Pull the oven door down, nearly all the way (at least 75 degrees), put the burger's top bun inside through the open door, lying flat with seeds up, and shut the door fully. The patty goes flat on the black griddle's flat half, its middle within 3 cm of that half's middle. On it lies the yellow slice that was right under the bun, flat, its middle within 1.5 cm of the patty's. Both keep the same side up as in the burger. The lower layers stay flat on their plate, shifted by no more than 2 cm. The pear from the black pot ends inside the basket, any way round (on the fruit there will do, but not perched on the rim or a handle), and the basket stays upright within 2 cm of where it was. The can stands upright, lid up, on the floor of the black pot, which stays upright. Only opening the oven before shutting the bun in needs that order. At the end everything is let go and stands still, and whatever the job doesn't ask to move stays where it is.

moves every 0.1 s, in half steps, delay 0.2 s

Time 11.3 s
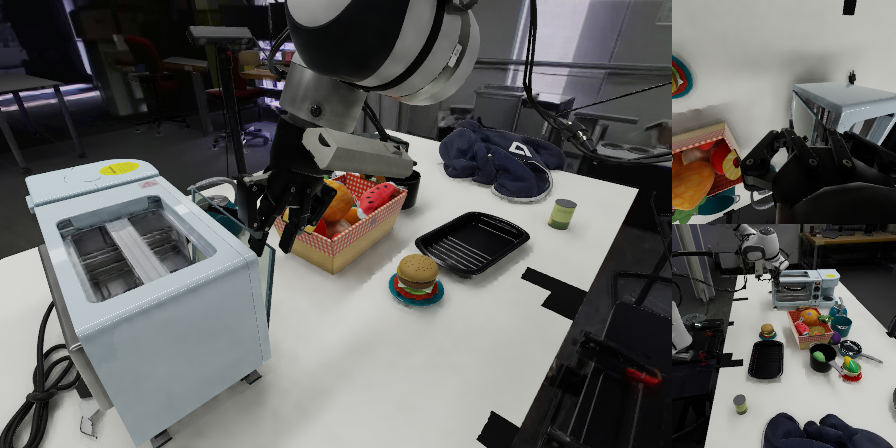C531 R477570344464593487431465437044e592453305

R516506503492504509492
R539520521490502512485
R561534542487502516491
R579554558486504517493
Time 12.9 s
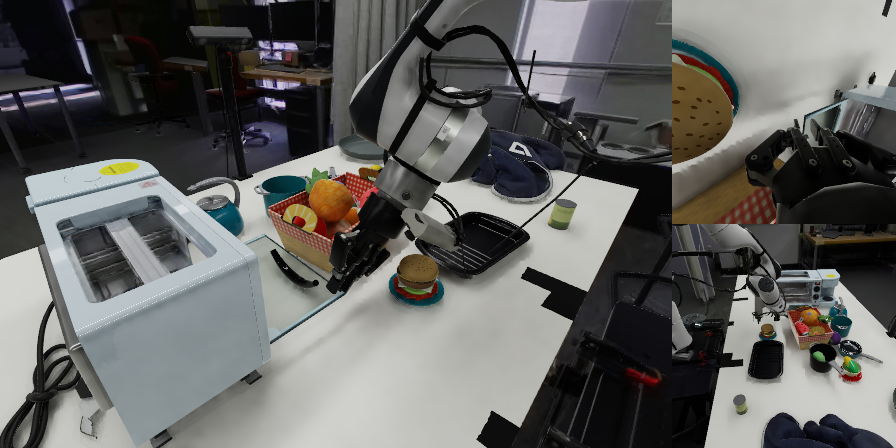C531 R499602361447580472440442445027e587462323

R491490492495504506500
R493490492495504506500
R493492492495504506500
R495492493496502505500
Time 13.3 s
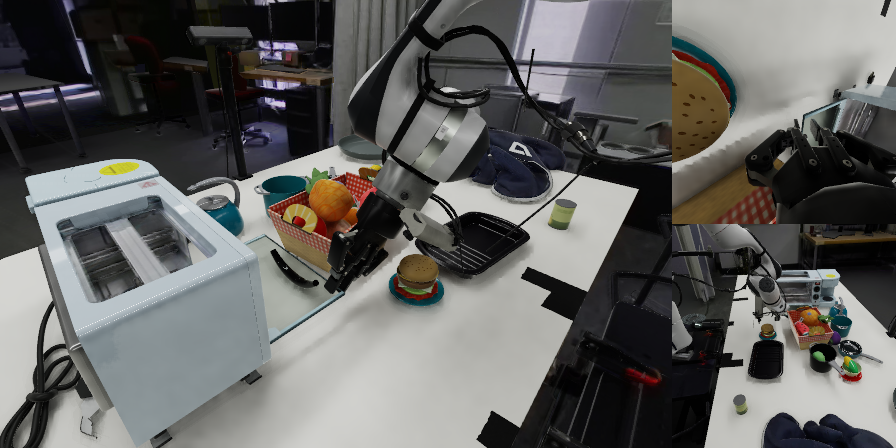C531 R498601361446580472441441446027e586463324

R498494496
R501498498
R501498498
hold
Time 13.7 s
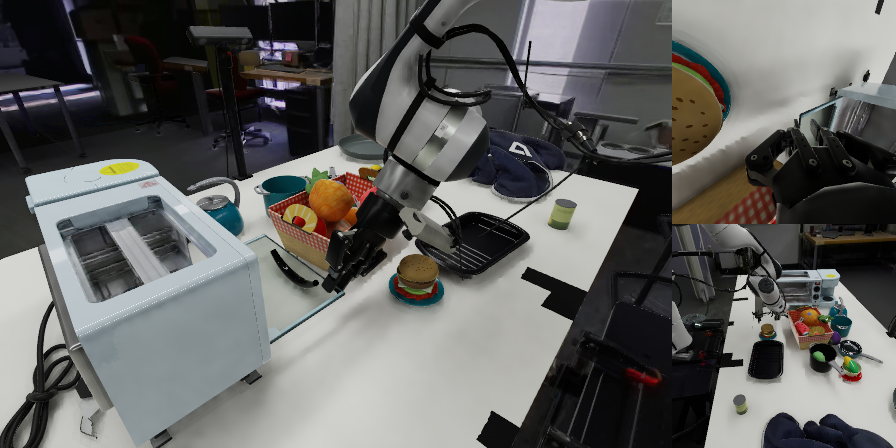C531 R497600360444578471441439447027e587463324

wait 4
R509490502
R515482504
R525458510503496500500
R536436513506492502500
R544408515515480504500
R550388514521470506500
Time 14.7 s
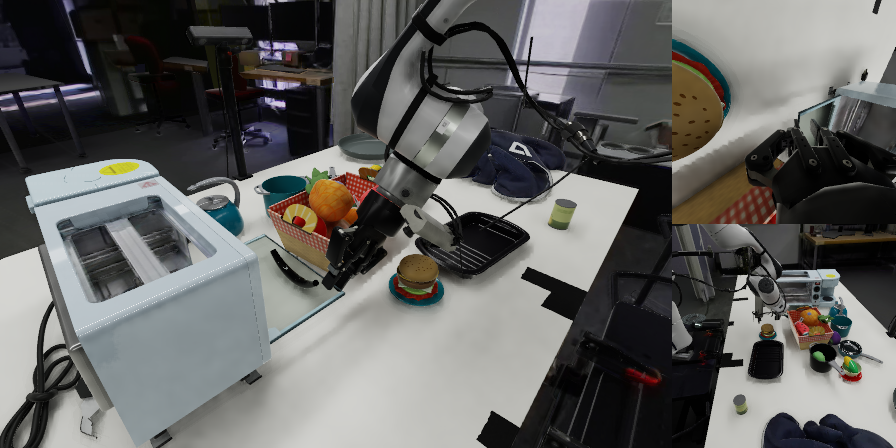C531 R497599361443577471442438447027e589462323

R557396509529458508508
R563412505535450510508
R570446502541444513516
R574474500543440514511
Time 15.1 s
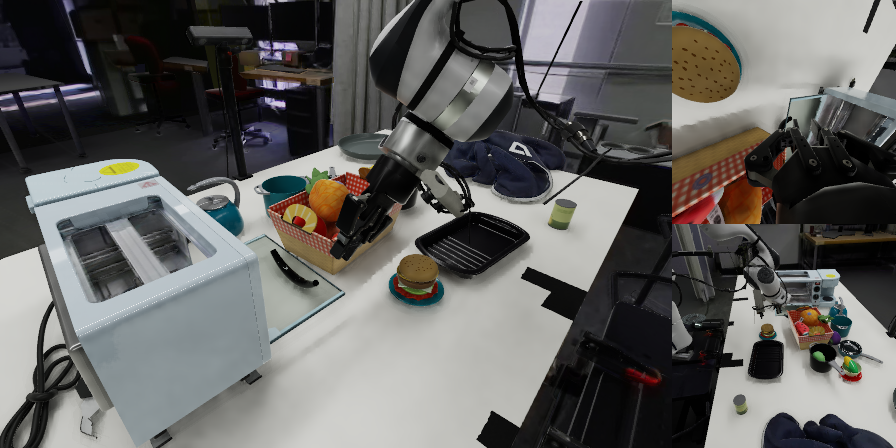C531 R501585364443577471454441433032e595456318

R576494502544436512519
R573502502544436512511
R570504505546436514520
R567500505544436515511
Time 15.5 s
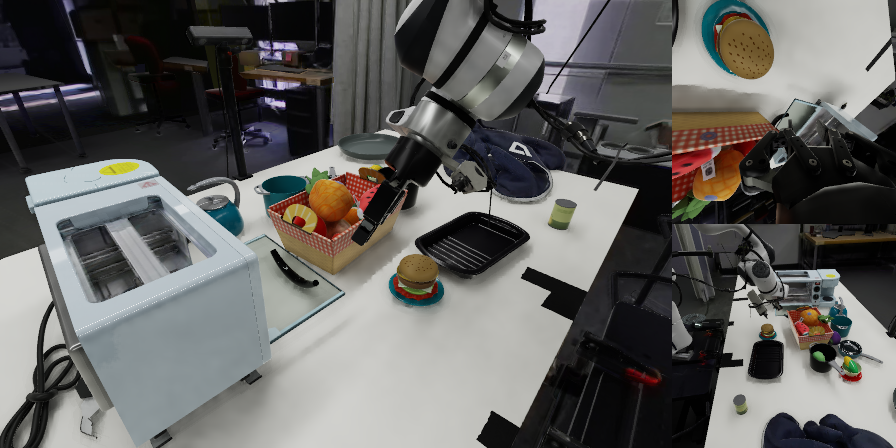C531 R509580365445578471482455412052e601453313

R569498504544434515520
R569496507546434516511
R572498509543438514518
R578502511541444513509
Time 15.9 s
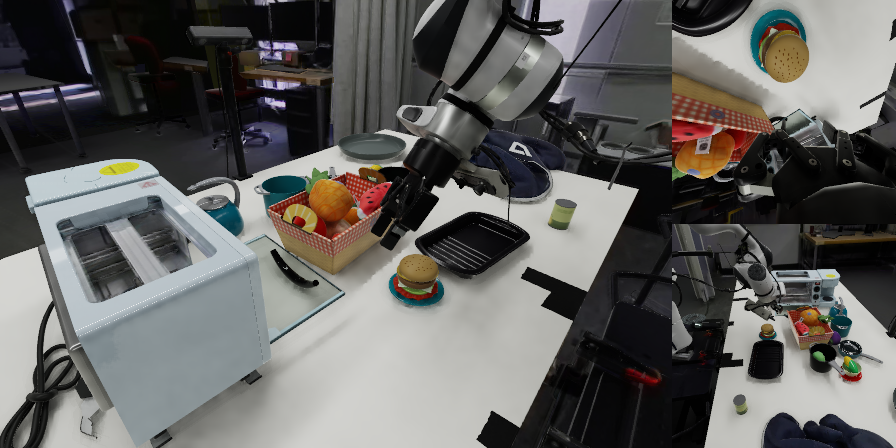C531 R517582366447580472515476404072e603452312

R587512519529458508510
R596518524522470505500
R585518522512482502500
R570516518507488501500
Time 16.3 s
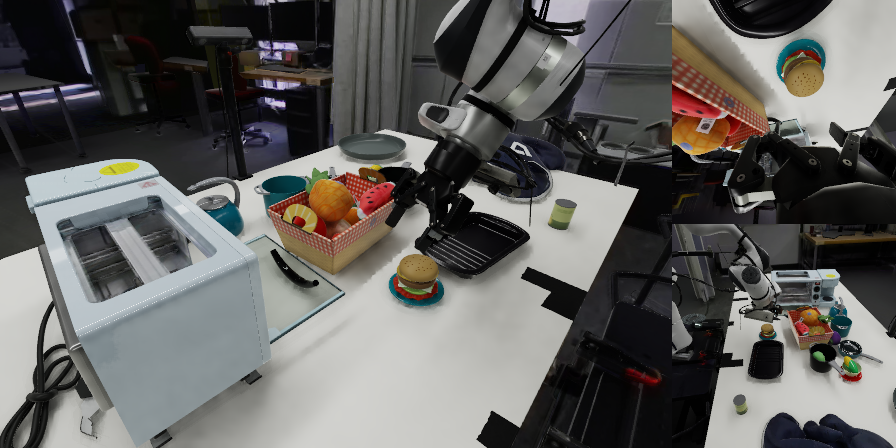C531 R527584369447581474540496408087e605451311

R548508510504492498500
R531504507503494497500
R519502502501494496500
R513500500
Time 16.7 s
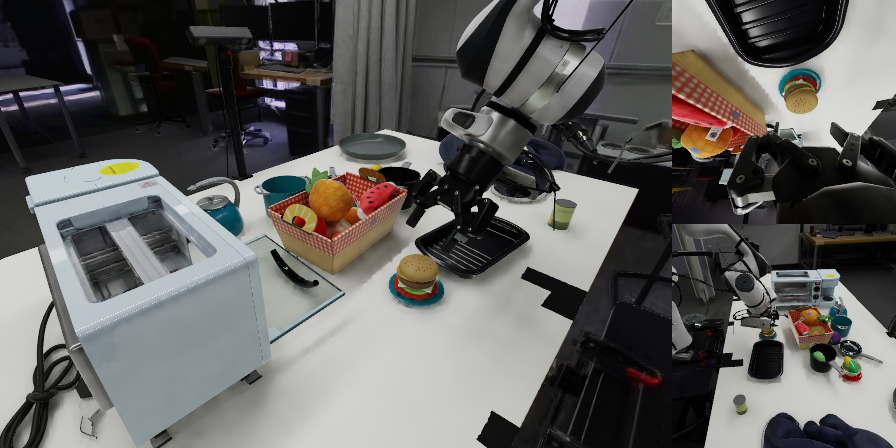C531 R536586372447581474544500410088e607451312

R513500500
R512500502
R512500502
R509498502
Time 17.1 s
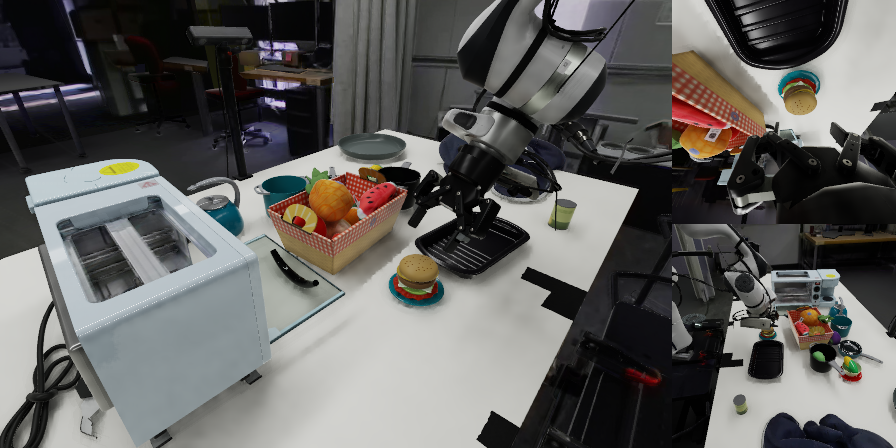C531 R537586372448581474545500411088e607451312

R506498502
hold
R497496500
R496496499
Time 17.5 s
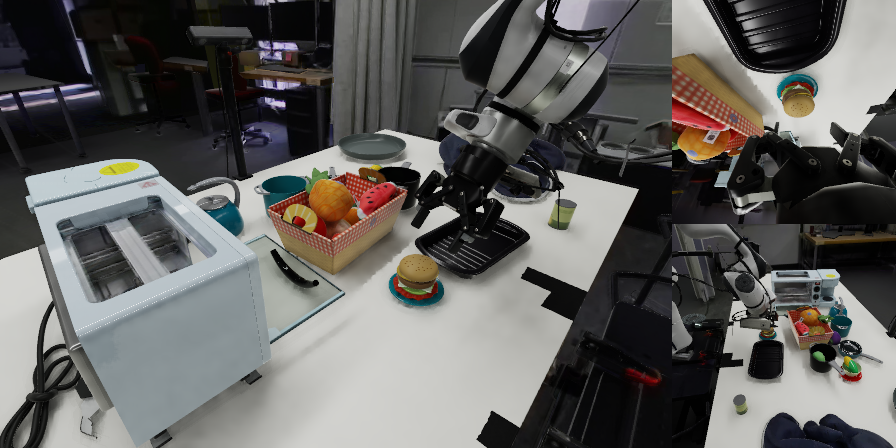C531 R538587372449582473546500411088e607451313

R496496499
R496496499
R497496500
hold
hold
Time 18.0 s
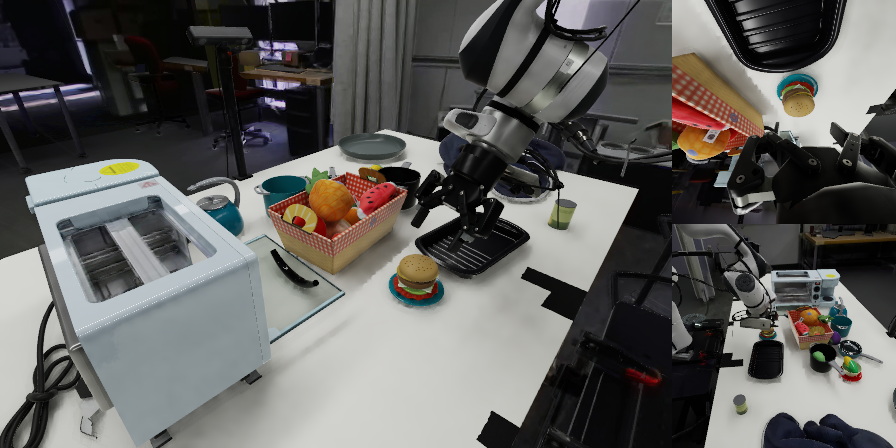C531 R538586372449582473547500412088e608451312

hold
hold
hold
R494512498
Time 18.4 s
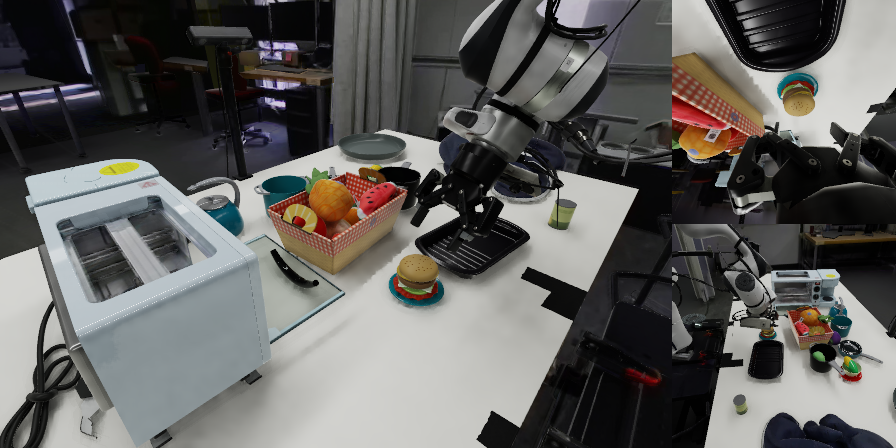C531 R538586372449582473546500411088e607451312

R487522497
R477546494
R468570495
R468578498
R473580504
R481566508
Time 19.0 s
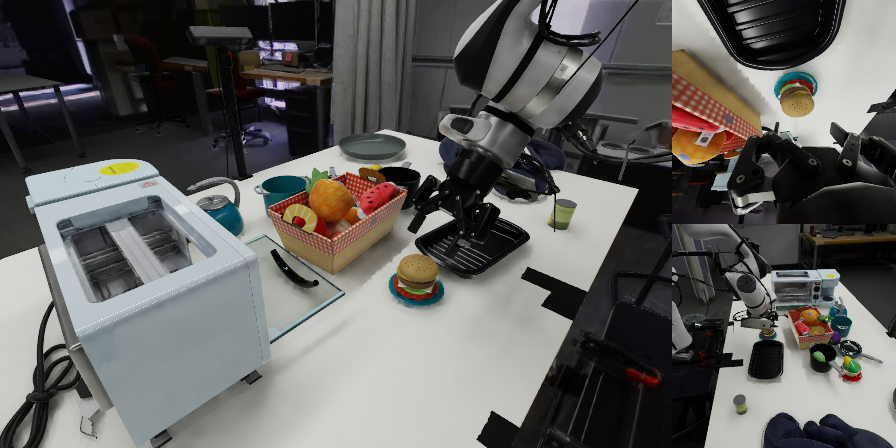C531 R536589370450582472546498411088e606452314

R486550512506502502500
R487534513507502503500
R487522513507502503500
R488518511507502503500
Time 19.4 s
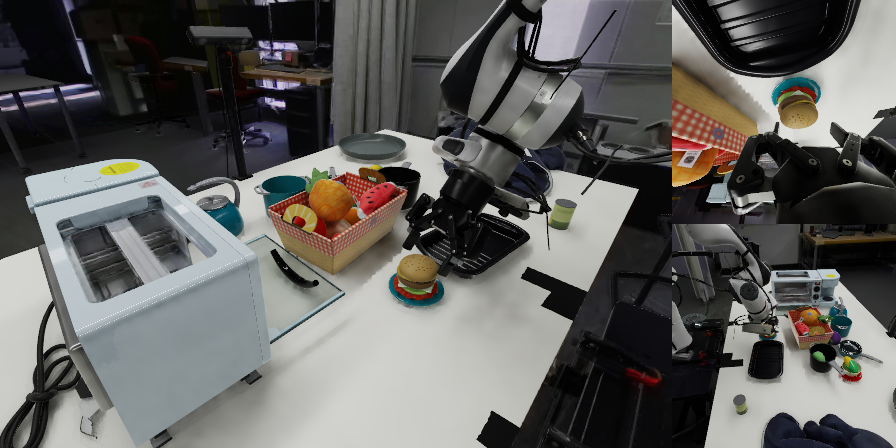C531 R535596369450582471546496411088e602454319

R488516511506502502500
R490518510506500502500
R492516507
R495514506
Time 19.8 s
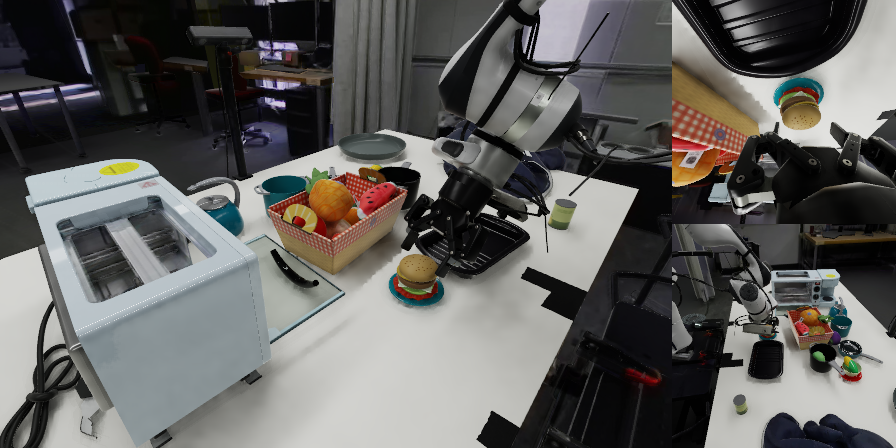C531 R534597370450582472546498411088e602455319

R498508506
R501502506
R502498504
R503496503
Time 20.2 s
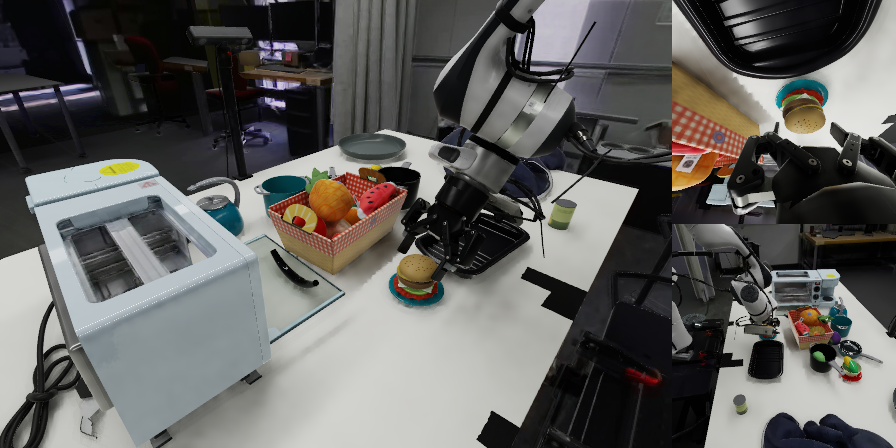C531 R533599370450582473546500411088e601456321

R503496500
R501496498
R501496496
R501496496
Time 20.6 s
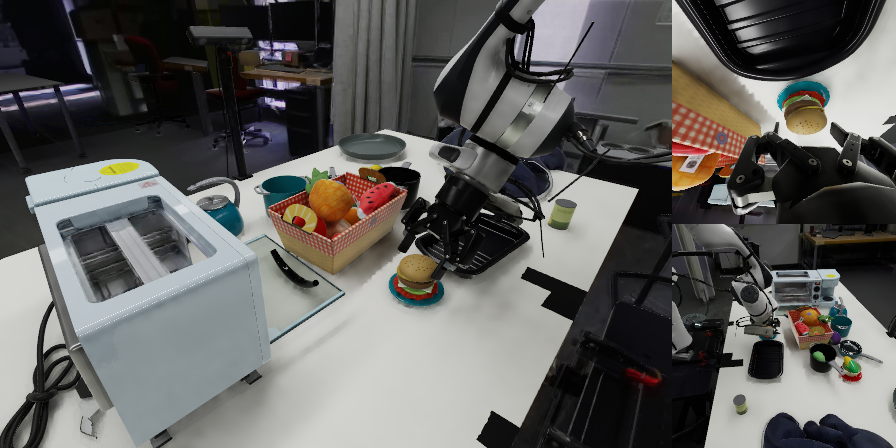C531 R533599371449582474546500411088e601456321

R501496496
R503498497
R503498497
R503498497
R503498497
R503498497
R503498497
R503498497
R503498497
R503498497
R501498496500500500460
R501496496500500500460
R500496497500500500460
R498496499500500500460
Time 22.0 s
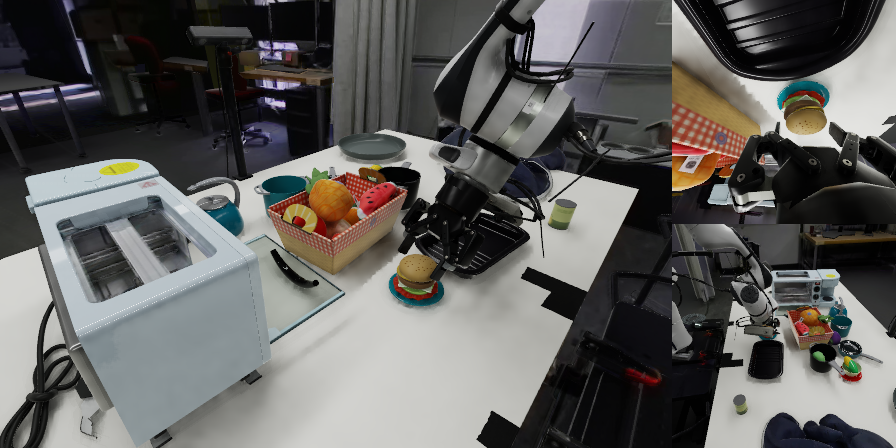C531 R533599371449582474546500411080e601456321

R498498499500500500460
R498500499500500500460
R498500499500500500460
R498500499500500500460
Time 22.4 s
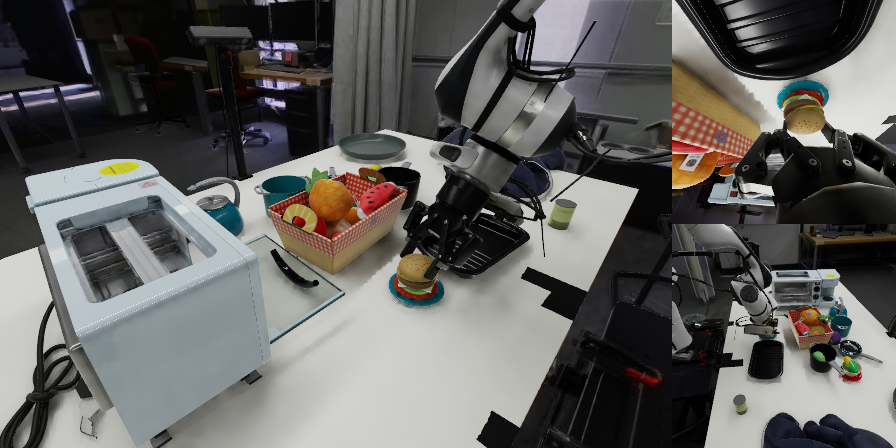C531 R533599371449582474546500411063e601456321

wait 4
R496490499
R490480497
R475454496499498502490
R461430494499496502490
R436404500496490502490
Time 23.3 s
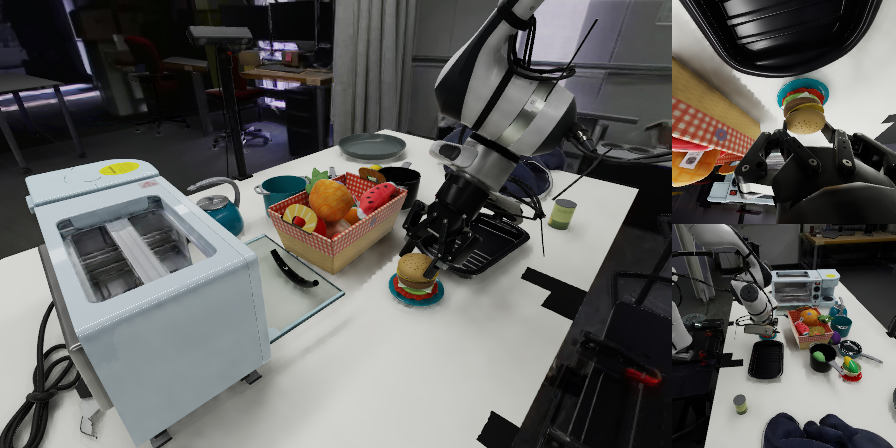C531 R533598370449582473546500411063e601455320

R414384508495486503490
R397376517493482505490
R389378524492480507490
R376398521492478507490
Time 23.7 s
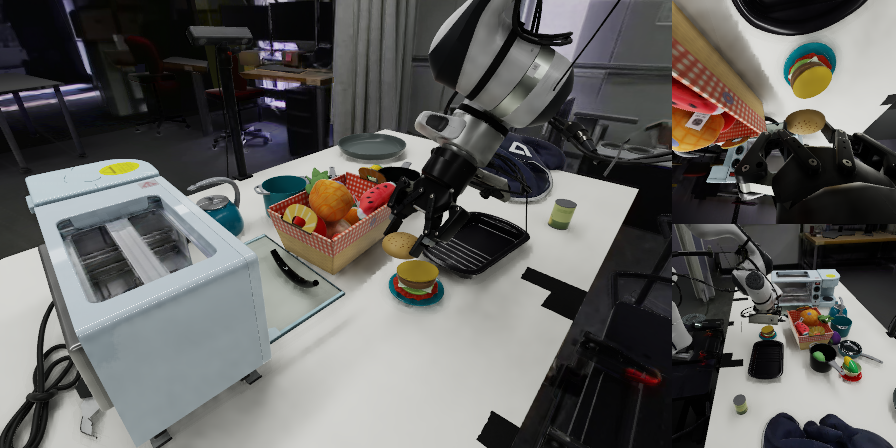C531 R523584369447579469551501414063e603453315

R364418516492478504490
R349458499493482502490
R338494488493484499490
R334534474491488498490
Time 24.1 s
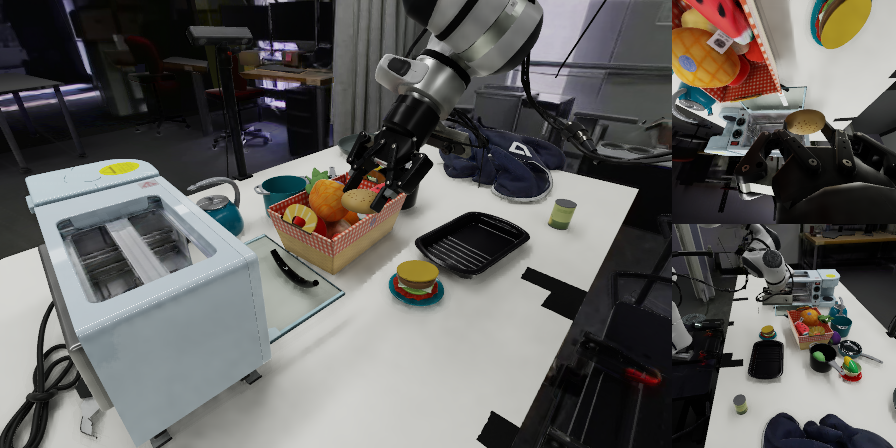C531 R506564369446575462560503420063e602453314

R334558467493492497490
R340578466495496496490
R343588469
R360594470500500497490
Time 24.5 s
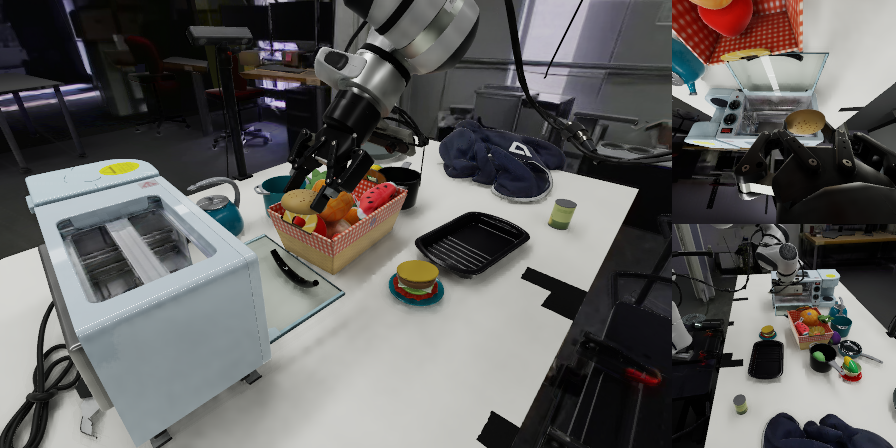C531 R484563361448573455566501425063e593458319

R374598471
R393604473
R404608472
R413606474501506498490
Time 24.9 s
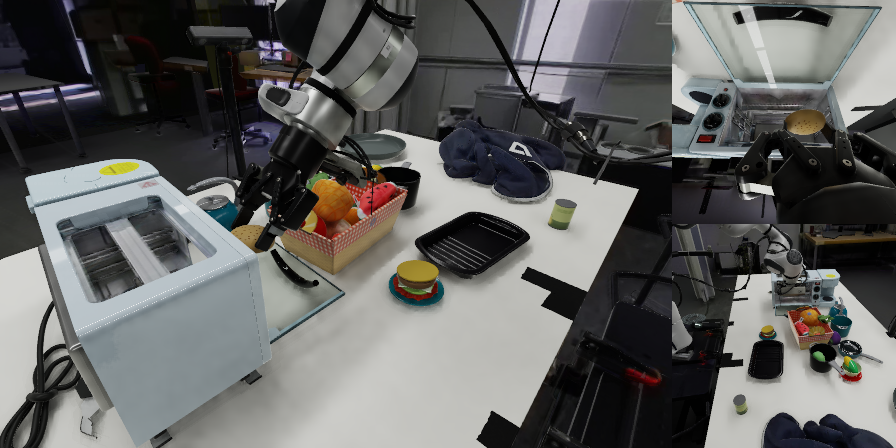C531 R466574352450573453568500427063e582466324

R418602475501506498490
R428590481500508500490
R434580486500508500490
R445568495500508500490
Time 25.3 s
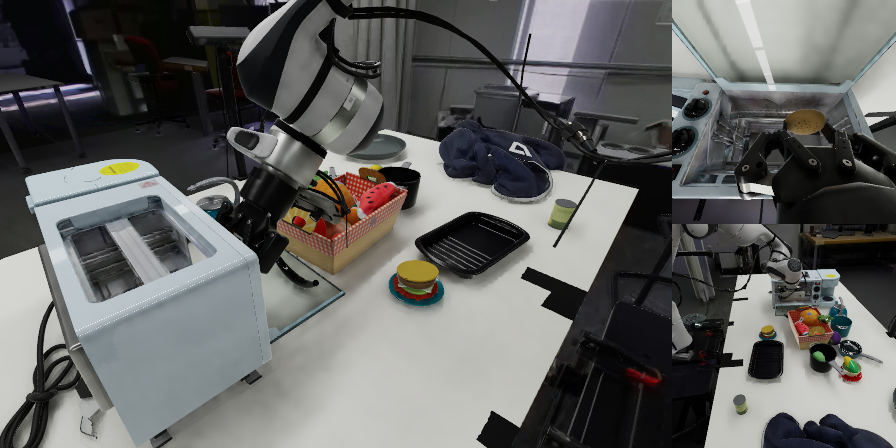C531 R456586345451573453569500428063e574473327

R452560500500508500490
R459548506500508500490
R465538508500508500490
R471530510500508500490
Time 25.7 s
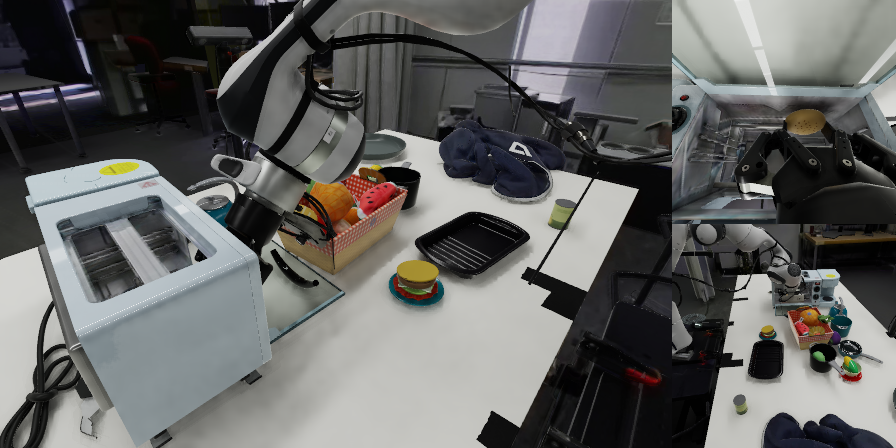C531 R451594342451573453569500428063e569478328

R474526513500508500490
R477524512500508500490
R480524512500508500490
R480524512500508500490
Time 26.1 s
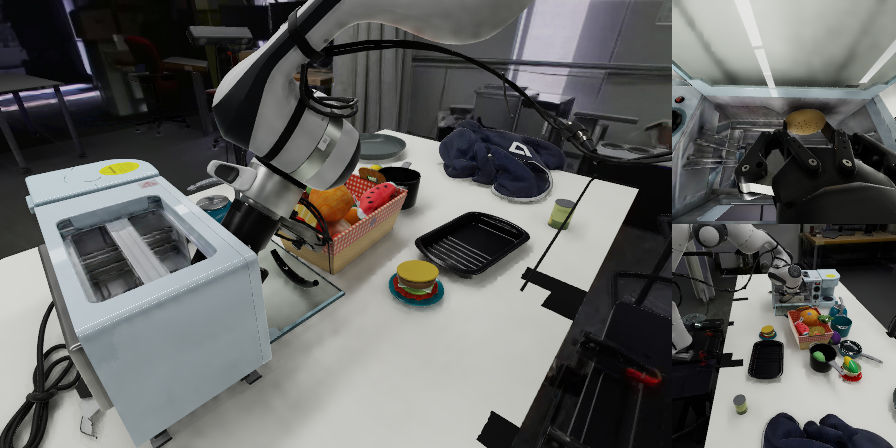C531 R450595341451573453569500428063e568480329

R481524511501506498490
R482522509
R488518506
R493510505
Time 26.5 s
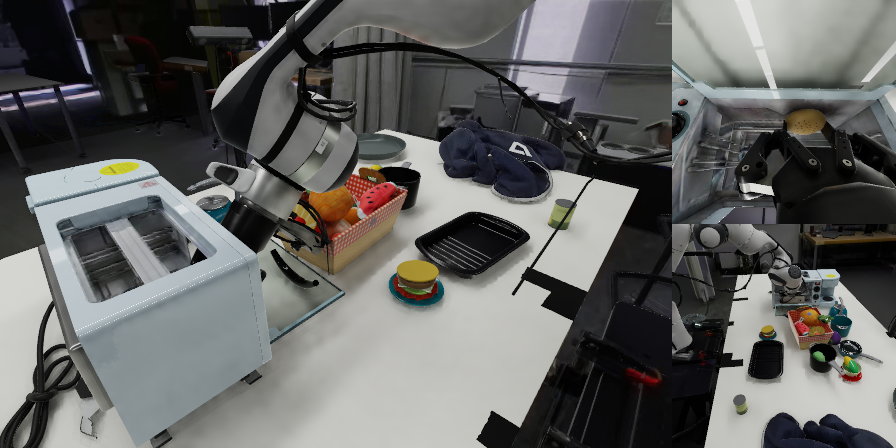C531 R449596342450573453568500426063e567481329

R499502504
R502498504
R505496504
R506498502
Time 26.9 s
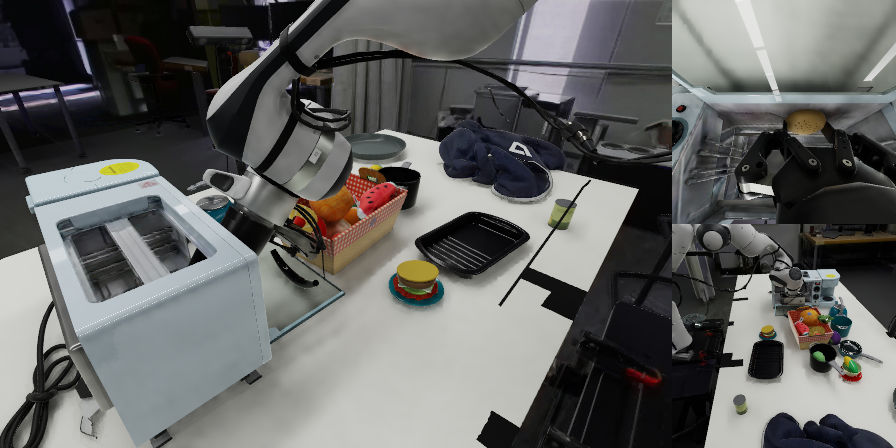C531 R447598343449573454567499425063e566484330

R507500501
R508500499
R507500498
R507498498
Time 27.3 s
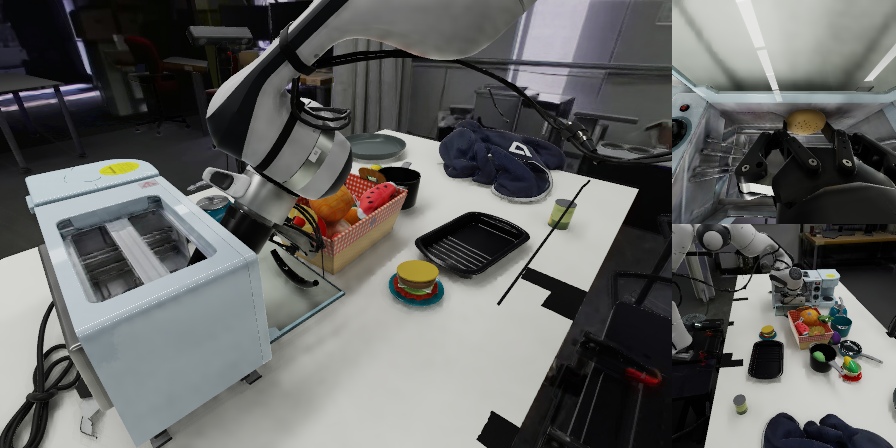C531 R447598343449573454566500425063e566484330

R505498497
R505498497
R505496497
R504496498
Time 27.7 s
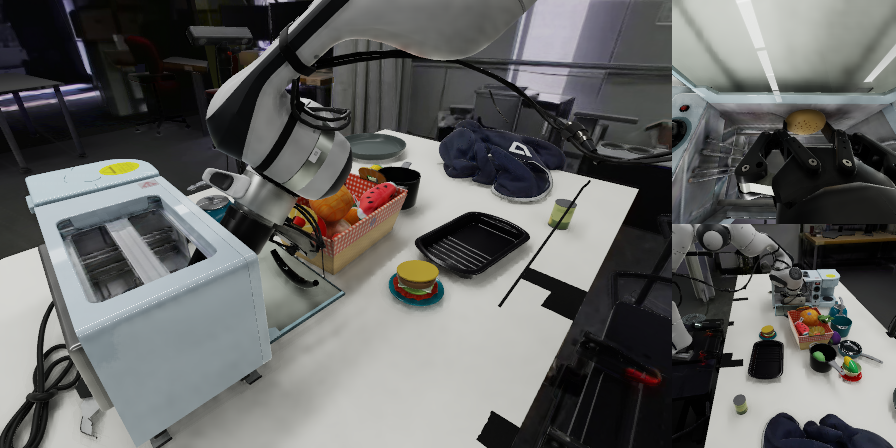C531 R447598343449573454567500426063e566484330

R506496499
R504496498
R504496498
R505498497
R505500497
R504500498
hold
